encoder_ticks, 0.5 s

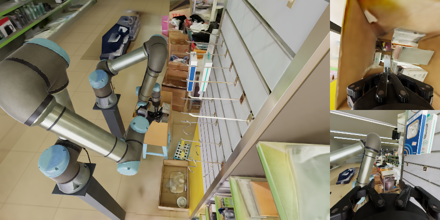R joints 88 -79 129 -24 19 -23, 381 101 1311, 33 93 -14, 94 -34 0, 80. L joints 96 -24 134 -200 -90 4, 339 447 857, 0 1 -100, -6 100 1, 3. Camera 477 -543 2009, -4 66 -75, 100 7 0
3052,1146,3511,1774,2267,1783,80,3144,1772,3569,-227,1020,2091,3

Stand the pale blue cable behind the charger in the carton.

3052,1146,3511,1774,2267,1783,80,3115,2014,3471,-371,1018,2151,0
